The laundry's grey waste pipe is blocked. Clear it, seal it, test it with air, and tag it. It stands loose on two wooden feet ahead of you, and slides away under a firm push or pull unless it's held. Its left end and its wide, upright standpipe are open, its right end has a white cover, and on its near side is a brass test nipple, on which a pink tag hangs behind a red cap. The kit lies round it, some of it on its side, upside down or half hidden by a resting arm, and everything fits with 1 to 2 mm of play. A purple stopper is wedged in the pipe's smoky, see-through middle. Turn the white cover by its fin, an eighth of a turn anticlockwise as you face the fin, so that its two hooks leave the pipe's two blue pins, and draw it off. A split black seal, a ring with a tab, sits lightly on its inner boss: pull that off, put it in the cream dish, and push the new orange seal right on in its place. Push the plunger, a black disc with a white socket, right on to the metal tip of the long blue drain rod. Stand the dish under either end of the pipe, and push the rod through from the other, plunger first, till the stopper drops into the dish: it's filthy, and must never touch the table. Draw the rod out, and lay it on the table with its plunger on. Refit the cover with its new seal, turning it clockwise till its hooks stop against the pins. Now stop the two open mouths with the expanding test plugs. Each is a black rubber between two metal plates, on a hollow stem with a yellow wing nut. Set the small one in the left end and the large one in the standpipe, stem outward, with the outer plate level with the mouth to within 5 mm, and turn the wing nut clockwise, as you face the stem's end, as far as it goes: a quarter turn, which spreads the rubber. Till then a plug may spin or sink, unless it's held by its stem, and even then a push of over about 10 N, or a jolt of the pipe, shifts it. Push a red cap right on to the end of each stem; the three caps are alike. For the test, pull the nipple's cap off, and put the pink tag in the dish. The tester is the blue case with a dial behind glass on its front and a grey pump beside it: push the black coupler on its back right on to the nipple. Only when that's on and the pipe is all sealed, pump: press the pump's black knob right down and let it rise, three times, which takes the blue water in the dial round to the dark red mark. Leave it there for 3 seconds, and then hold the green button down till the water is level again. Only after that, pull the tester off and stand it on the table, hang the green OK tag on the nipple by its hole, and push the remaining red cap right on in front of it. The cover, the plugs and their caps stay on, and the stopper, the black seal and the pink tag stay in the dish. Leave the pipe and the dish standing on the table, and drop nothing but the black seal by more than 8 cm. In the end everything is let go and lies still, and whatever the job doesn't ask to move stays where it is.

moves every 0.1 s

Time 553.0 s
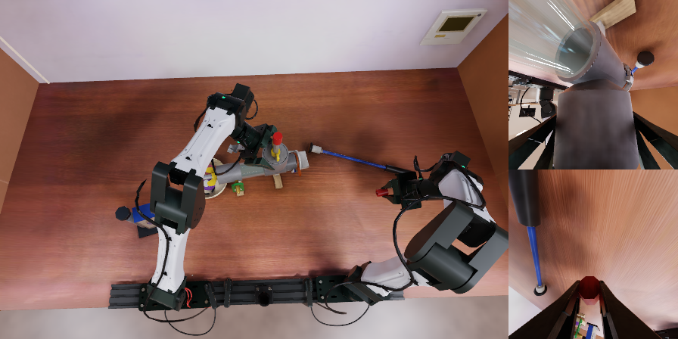C568 R594713318463590523516530406021 L518694335573562472535501594074

R463491496525455484490 L484537497498500514490
R463491497525455484490 L484537497498500514490
R462491497525455485490 L484537497498501514490
R461492497525456485490 L483537497498500514490
R461493497525456485490 L484537497498500514490
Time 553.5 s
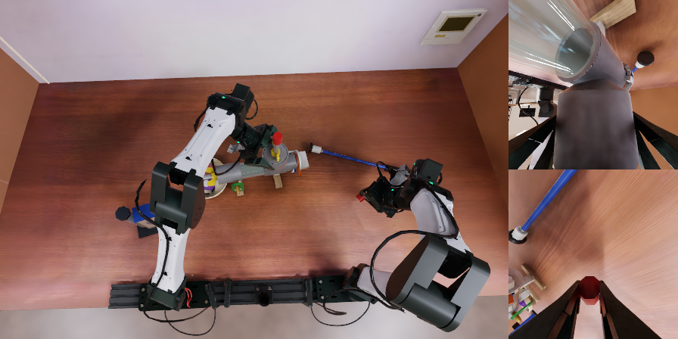C568 R577712314465588531568547443021 L518694335573562472535501594074

R461494496525457485490 L484537497498501514490
R461494496525457485490 L484537497498501514490
R461494496526458485490 L484537497498500514490
R461494496526458485490 L484537497498500514490
R461494495527459485490 L483537497498501514490
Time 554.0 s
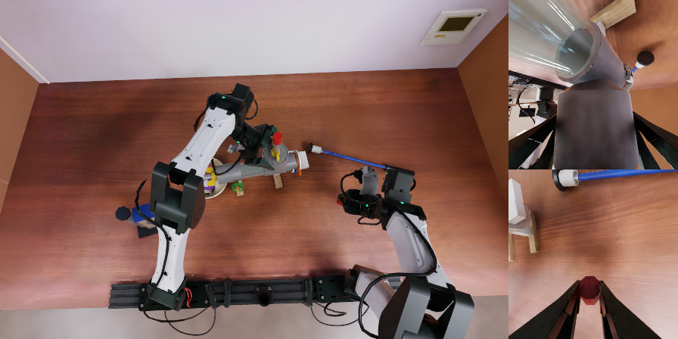C568 R560712310462584539592540503021 L518694335573562472535501594074

R461494495527459484490 L484537497498501514490
R461494495528460484490 L484537497498501514490
R461494495528461484490 L484537497498500514490
R461495494528462484490 L484537497498501514490
R462495495529462484490 L484537497498501514490
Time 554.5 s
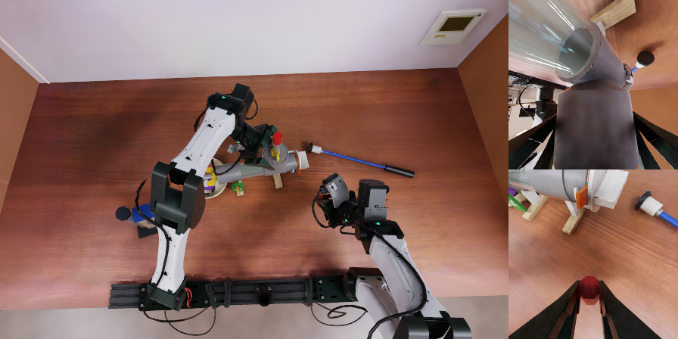C568 R545712307454575547579510561021 L518694335573562472535501594074

R463498494529463484490 L484537497498500514490
R463500493529464484490 L484537497498500514490
R463500493530465484490 L484537497498501514490
R464498494532466484490 L483537497498500514490
R464499494533467484490 L484537497498500514490
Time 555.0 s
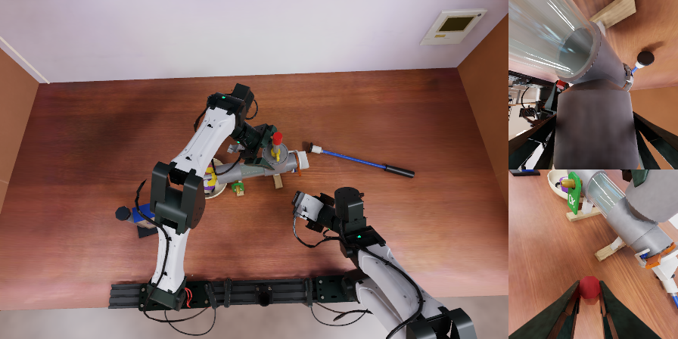C568 R529711306440562551538467586021 L518694335573562472535501594074

R464502493534467485490 L484537497498501514490
R463503492534468486490 L484537497498501514490
R463503491535468486490 L484537497498500514490
R461500492537469487490 L484537497498500514490
R459498494539470489490 L484537497498501514490
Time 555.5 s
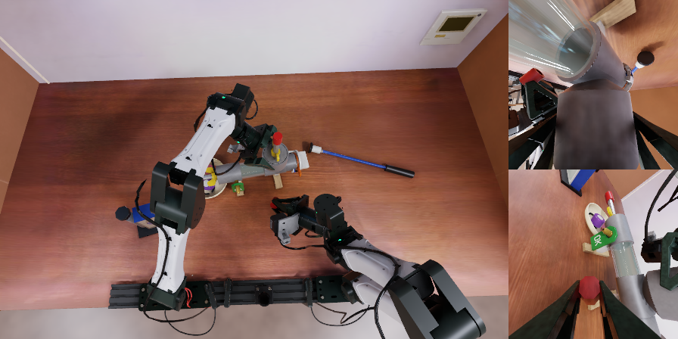C568 R512710306425545548496424565021 L518694335573562472535501594074

R460501492539471490490 L483537497498500514490
R460503490539471491490 L484537497498500514490
R460502490539472493490 L484537497498501514490
R458499492540473496490 L483537497498501514490
R462496500533478498490 L484537497498500514490
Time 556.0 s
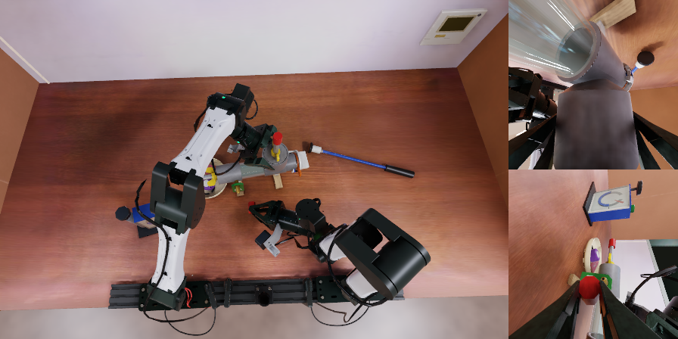C568 R496711304412531535474405516021 L518694335573562472535501594074

R468497506526483499490 L484537497498501514490
R478494514516491501490 L483537497498500514490
R485494518510496501490 L484537497498500514490
R491495515505498501490 L484537497498501514490
R495496513503499501490 L484537497498501514490
